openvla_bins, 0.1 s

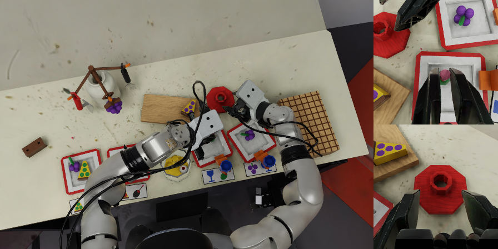R 119 -64 949, -66 -29 69, 59 -78 23, 45. L 66 24 904, 62 -5 79, 41 88 -26, 9. Camera 935, 0 -29 -96

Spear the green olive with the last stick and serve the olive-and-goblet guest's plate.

128 128 128 128 128 128 143 128 129 129 127 127 129 88
